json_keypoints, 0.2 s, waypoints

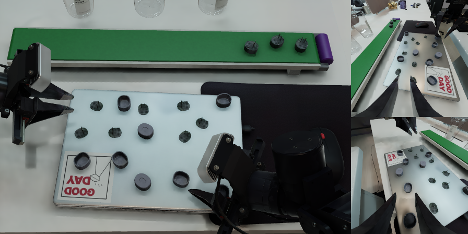R 242 -83 72, 36 75 -56, 90 -43 -1, 42. L 372 141 94, 11 -86 -51, -99 -13 1, 24. Camera -2 -4 724, 48 -5 -87, -2 -100 5
{"right": {"points": [198.9, -172.3, 139.5, 213.5, -69.1, 72.4, 269.8, -96.1, 72.1]}, "left": {"points": [359.4, 243.3, 154.9, 350.3, 137.8, 94.4, 394.0, 143.5, 94.0]}}

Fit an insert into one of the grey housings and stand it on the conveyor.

{"right": {"points": [200.2, -168.5, 137.0, 216.6, -65.5, 70.1, 272.2, -92.9, 70.3]}, "left": {"points": [423.7, 235.3, 132.5, 385.7, 133.9, 76.3, 428.6, 127.4, 75.7]}}
